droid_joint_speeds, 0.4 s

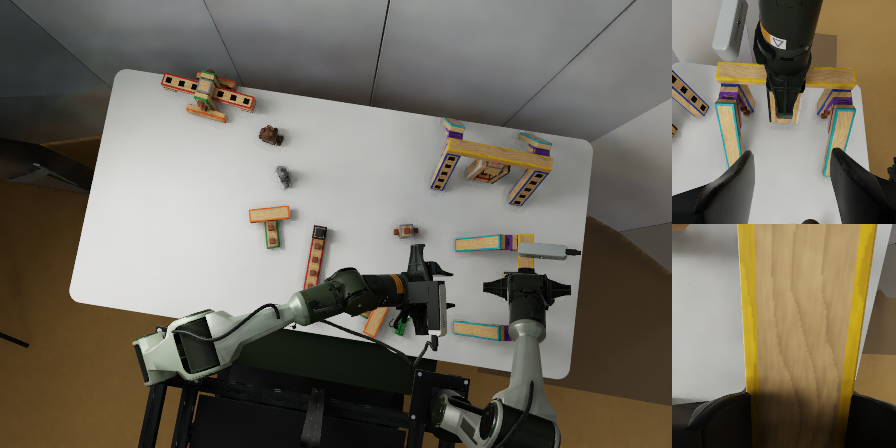R joints -10 90 -49 -25 48 -1, 275 -418 147, 7 -31 -95, 13 -94 32, 31. L joints -63 115 -97 -37 24 43, 237 -235 268, 17 -81 -56, -98 -22 2, 49. Camera 210 -23 1295, 11 2 -99, 18 -98 0

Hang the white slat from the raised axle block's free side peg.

[-0.01, 0.01, 0.00, -0.01, -0.01, 0.00, 1.00, 0.00, 0.00, 0.00, 0.00, 0.00, 0.00, 0.50]
